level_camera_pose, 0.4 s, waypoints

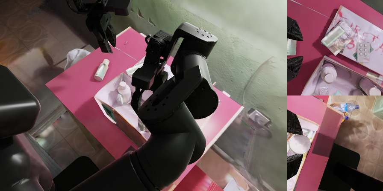R -4 666 315, -18 89 -42, -92 1 40, 38. L -133 660 601, 19 98 -5, -24 0 -97, 32. Camera 876, -1 86 51, 100 1 0
R499667329482589458408501540038 L467665400519598495476500403032

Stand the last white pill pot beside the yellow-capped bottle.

R498684329482588457408500540000 L467665400519598495476500403031
